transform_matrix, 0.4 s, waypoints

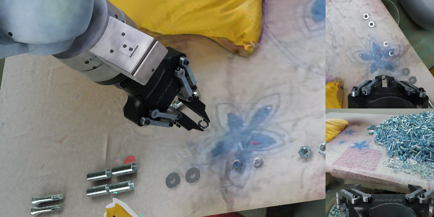R 297 -330 111, 78 23 -58, 26 -96 -3, 103. L 490 159 37, 1 1 -100, -80 60 0, 12. Camera 109 -233 710, 46 49 -74, 4 -84 -54
right matrix: 0.571 0.262 0.778 0.297 0.130 -0.965 0.230 -0.330 0.811 -0.030 -0.584 0.111; gripper: 0.103
left matrix: -0.603 -0.797 0.006 0.490 -0.797 0.604 0.008 0.159 -0.011 0.000 -1.000 0.037; gripper: 0.012

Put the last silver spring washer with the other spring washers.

left matrix: -0.564 -0.826 0.006 0.462 -0.826 0.564 0.001 0.117 -0.004 -0.005 -1.000 0.032; gripper: 0.008
